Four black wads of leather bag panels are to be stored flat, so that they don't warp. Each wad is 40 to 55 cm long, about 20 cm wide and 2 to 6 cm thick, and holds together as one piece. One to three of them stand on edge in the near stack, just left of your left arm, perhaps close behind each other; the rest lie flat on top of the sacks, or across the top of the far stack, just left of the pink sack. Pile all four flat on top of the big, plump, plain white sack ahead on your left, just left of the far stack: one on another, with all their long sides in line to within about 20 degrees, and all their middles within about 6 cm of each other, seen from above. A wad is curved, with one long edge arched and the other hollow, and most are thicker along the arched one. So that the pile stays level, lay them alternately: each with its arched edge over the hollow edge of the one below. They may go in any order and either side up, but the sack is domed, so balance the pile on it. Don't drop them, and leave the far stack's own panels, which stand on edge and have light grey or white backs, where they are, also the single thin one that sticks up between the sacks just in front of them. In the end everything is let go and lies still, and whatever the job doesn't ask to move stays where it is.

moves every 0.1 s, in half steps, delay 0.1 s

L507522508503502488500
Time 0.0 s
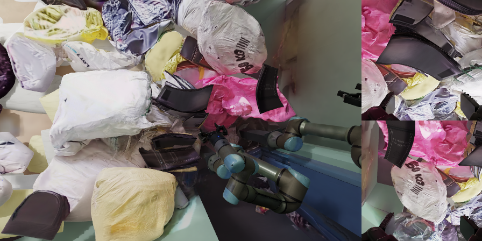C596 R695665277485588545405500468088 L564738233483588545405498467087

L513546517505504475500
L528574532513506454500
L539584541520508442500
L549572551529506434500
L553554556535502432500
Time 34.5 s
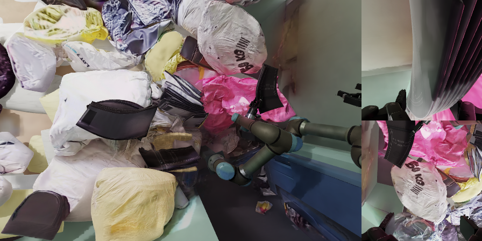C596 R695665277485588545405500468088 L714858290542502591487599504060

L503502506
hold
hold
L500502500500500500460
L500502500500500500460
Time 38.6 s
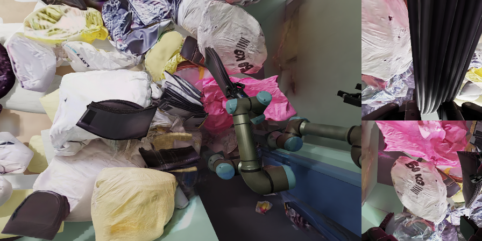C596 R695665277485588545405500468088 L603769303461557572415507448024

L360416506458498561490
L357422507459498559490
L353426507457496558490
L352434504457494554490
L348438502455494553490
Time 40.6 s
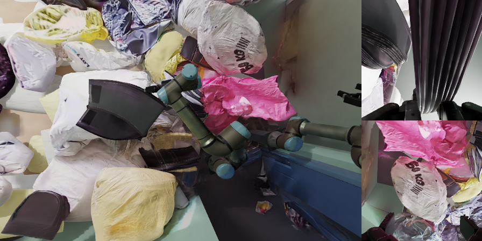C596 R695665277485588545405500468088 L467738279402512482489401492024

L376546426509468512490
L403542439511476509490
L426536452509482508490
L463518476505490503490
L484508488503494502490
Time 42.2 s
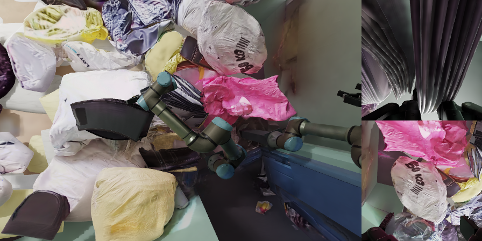C596 R695665277485588545405500468088 L442756264408505461504402478024

L500506500
hold
hold
hold
hold
L500500500500500500540
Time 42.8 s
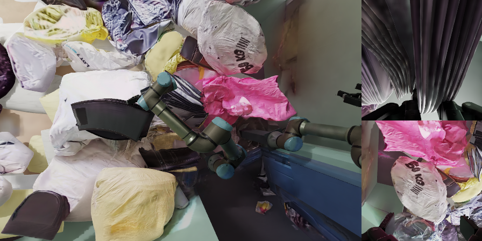C596 R695665277485588545405500468088 L442757264408505461504402478024

L500500500500500500540
L500500500500500500540
L500500500500500500540
L500500500500500500534
L500500500500500500521
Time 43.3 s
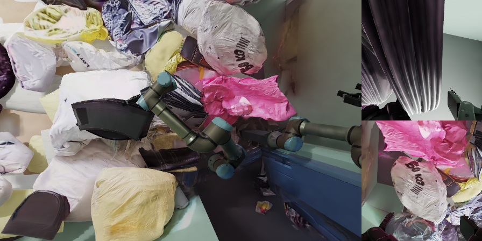C596 R695665277485588545405500468088 L442757264408505461504402478064

L500500500500500500509
hold
hold
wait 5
L507500504501502498500
L516502509503502495500
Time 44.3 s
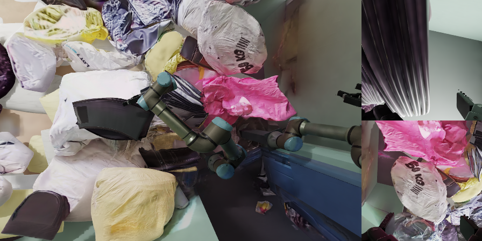C596 R695665277485588545405500468088 L442757264408505461504402478079

L525500517504500493500
L530500520504500493500
L557498533505502491500
L582492545506506490500
L573460542520524489500
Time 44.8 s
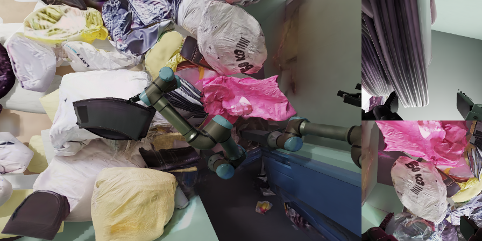C596 R695665277485588545405500468088 L451756269408512463498403475079

L546438524537540489500
L524428498555546486500
L518438485560540480500
L527458469563530472500
L540466463563526467500
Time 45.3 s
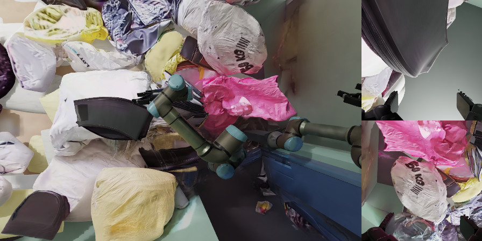C596 R695665277485588545405500468088 L460744272405530497476418448079

L560482449560520461500
L572490440559518458500
L586512420554510451500
L593526408552504447500
L583552389537496448500
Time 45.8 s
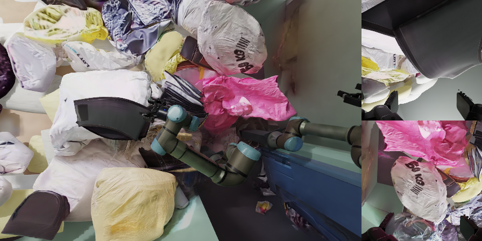C596 R695665277485588545405500468088 L475742258421553530447463424079

L573566383526492451500
L553582373512488459500
L543588375508486463500
L532594373502484469500
L529596374498484471500
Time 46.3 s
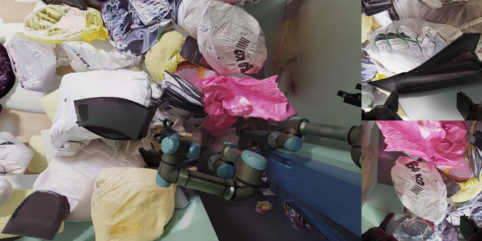C596 R695665277485588545405500468088 L489758231440572534446495416079

L528596375497484473500
L530596376498482476500
L533596376501478475500
L536596375502474476500
L539596377507468476500
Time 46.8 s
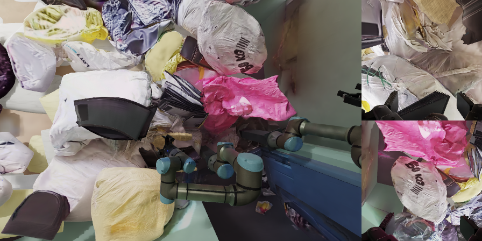C596 R695665277485588545405500468088 L496780202452584526459505409079

L544596380510464478500
L543594382514456480500
L543594379515452483500
L536592378516452488500
L531594375513454494500
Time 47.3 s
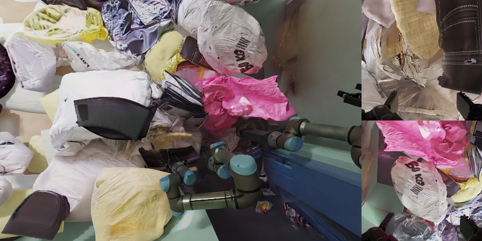C596 R695665277485588545405500468088 L506802174459589519492517402079

L520586375510462499500
L514580376503468502500
L505560399498480503500
L503546423496488502500
L502524462
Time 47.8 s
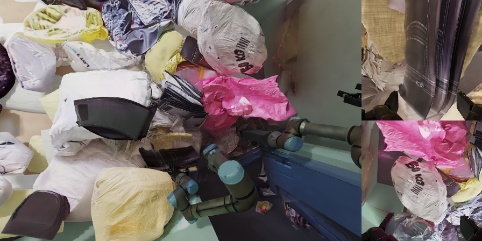C596 R695665277485588545405500468088 L509819148455588512517522404079

L503512483
hold
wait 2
L508508507490502501508
L515514511480502502508
L521520515469504505507
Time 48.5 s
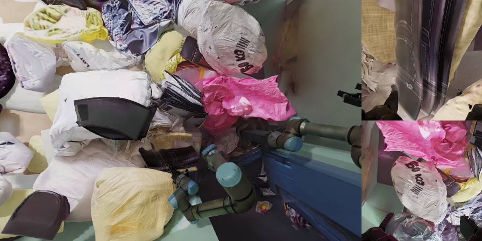C596 R695665277485588545405500468088 L510822145454588508517518403083

L524522514466504506500
L521528515464506507500
L520530514466504506500
L508532507479502504500
L500530500489500503500
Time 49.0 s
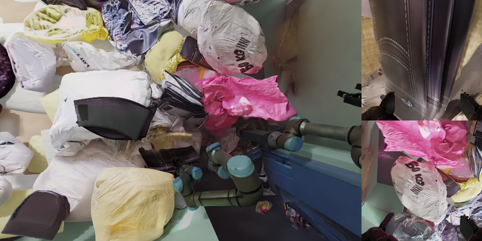C596 R695665277485588545405500468088 L515828148450586487513493401087

L495528497
L497524498495500501500
L499512506500500500500
L499502513504500500500
L500492523509500501500
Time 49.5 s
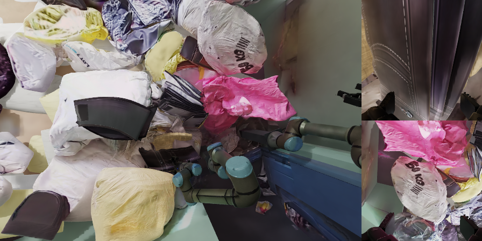C596 R695665277485588545405500468088 L514833148449585484513490401087

L499490530511500502500
L499486534513500501500
L498486536513500501500
L498490524509500501500
L498496511
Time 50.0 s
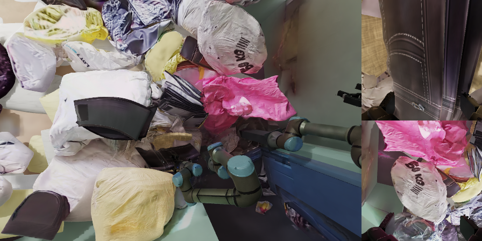C596 R695665277485588545405500468088 L514831155449585492513499401087

hold
hold
hold
L481508496496502502500
L464518495492504507500
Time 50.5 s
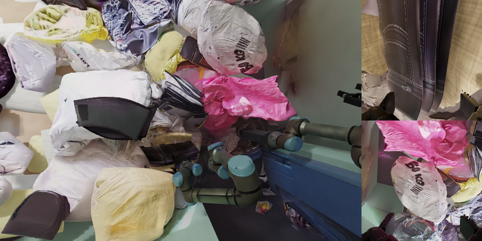C596 R695665277485588545405500468088 L514831155448585493513500401087

L441530491485506510500
L433536491481508512500
L425540489480508514500
L427540490480508514500
L432536490482506511500
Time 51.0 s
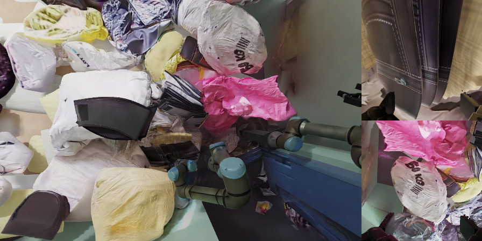C596 R695665277485588545405500468088 L500838153440579485509489401087

L436534491483506509500
L451526492488506509500
L464520495492504507500
L482510499495502504500
L493504500
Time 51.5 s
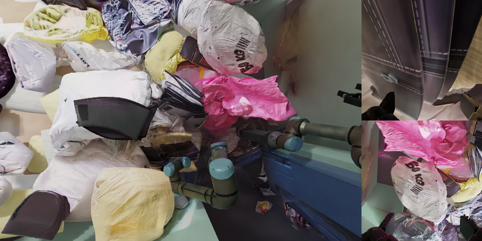C596 R695665277485588545405500468088 L488844152434573480506479402087

hold
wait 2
L497510501504500498500
L492520502509500496500
L489526503513500494500
L490522501512500495500
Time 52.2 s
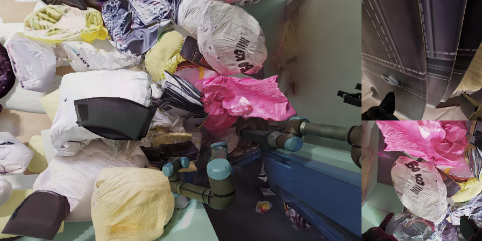C596 R695665277485588545405500468088 L487846152435574482506482402087

L493518500511498497500
L495516501508498498500
L496510502
L497504501
hold
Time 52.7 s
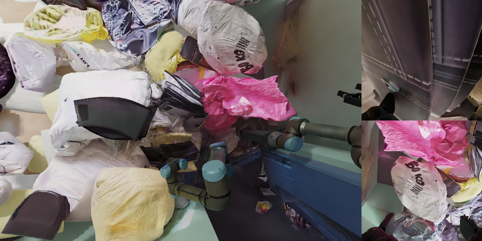C596 R695665277485588545405500468088 L485850152437576487506488401087

hold
L501494510507500500500
L502484517513500501500
L508478523517500498500
L510476522517498498500
L525478524519498495500
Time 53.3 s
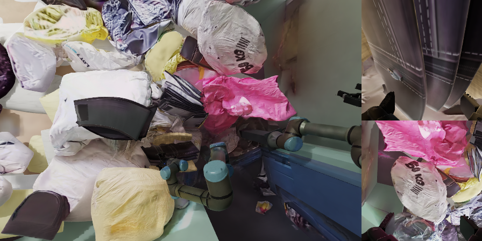C596 R695665277485588545405500468088 L486847156438578493506495400087

L532476525519498495500
L550478529520500493500
L560478532520500493500
L569482533518504492500
L569484533514506492500
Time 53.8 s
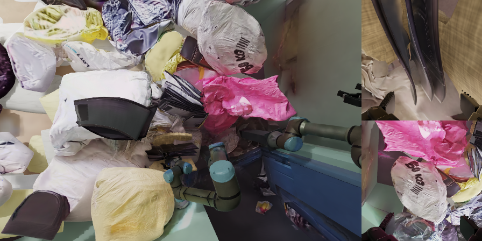C596 R695665277485588545405500468088 L496842162441581505507511401087

L570488531511506493500
L570488531510504494500
L571492530510496494500
L571494530510490494500
L567498525512484495500
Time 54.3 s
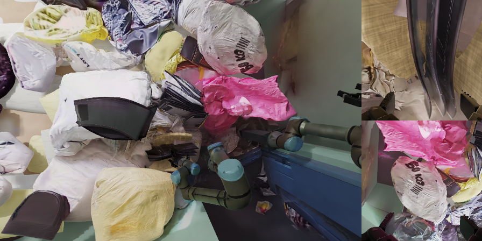C596 R695665277485588545405500468088 L512840170446583513506520402087

L561500522509482496500
L534500513505488499500
L515500506501494498500
hold
hold
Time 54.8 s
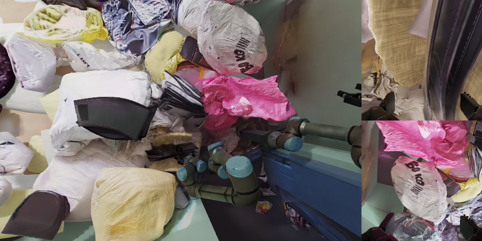C596 R695665277485588545405500468088 L521840173447584513515524404087

hold
hold
L497508485501500498500
L496514470501500494500
L495532469502500489500
L493542480503498488500
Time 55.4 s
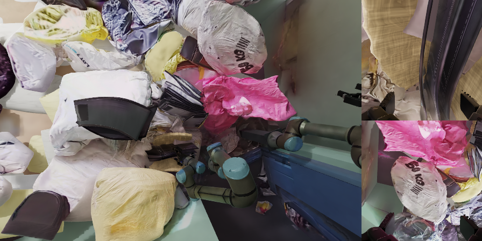C596 R695665277485588545405500468088 L521841170449585513516524404087

L494548494502498489500
L493542500500498493500
L496534507500500496500
L494528506500500496500
L497514505
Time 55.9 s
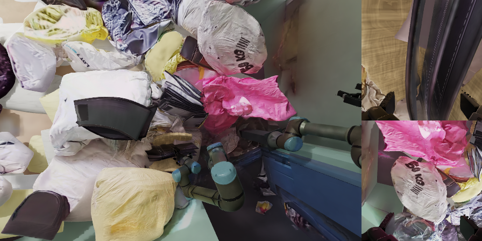C596 R695665277485588545405500468088 L520851169455588513518524405087

L496506502
hold
hold
hold
L500500500500500500460
L500500500500500500460
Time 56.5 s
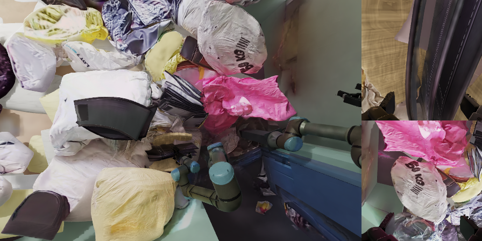C596 R695665277485588545405500468088 L519852169456589514519524405086

L500500500500500500460
L500500500500500500460
L500500500500500500460
L501500498500500500460
L501500498500500500460
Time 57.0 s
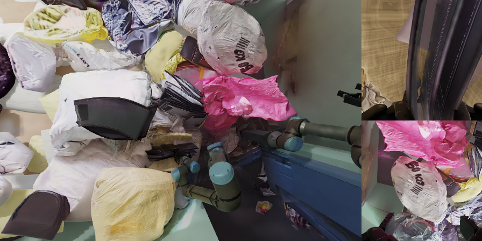C596 R695665277485588545405500468088 L519852170456588514518524405046

L501500498500500500460
L501500498500500500460
hold
hold
hold
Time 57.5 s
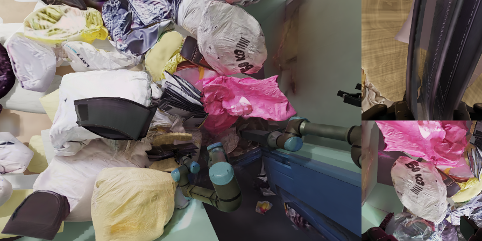C596 R695665277485588545405500468088 L519852169455588514518524405045

hold
L513484498
L524468498
L533446499
L535438500
L538412502501500503490
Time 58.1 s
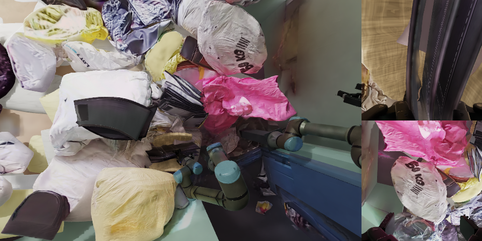C596 R695665277485588545405500468088 L524846169456589514519524405044

L542392504
L523370504499500509490
L502368504499500513490
L469366501500500521490
L453370501501500522490
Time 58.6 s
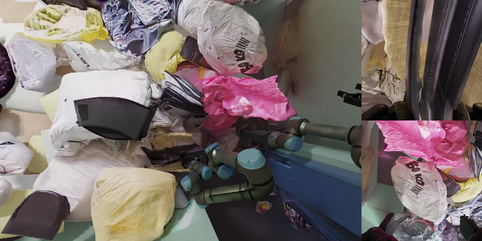C596 R695665277485588545405500468088 L529820169450586513518525405044

L436376500505500524490
L433380500507498525490
L441400503507496520490
L451418504508496514490
L474458506506498506490
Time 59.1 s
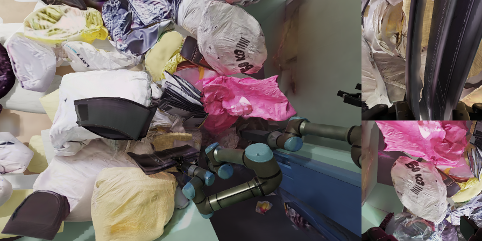C596 R695665277485588545405500468088 L516794169436576514515530406043

L489482503
L499500502
hold
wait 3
L489474503506498506490
L477450503508496509490
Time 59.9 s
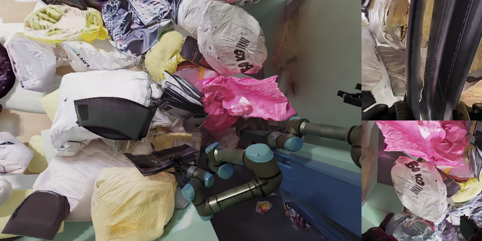C596 R695665277485588545405500468088 L513790169435574516515533407043

L459408504518492517490
L448384507523490520490
L442364512534488522490
L441362519537490519490
L437364526547492515490
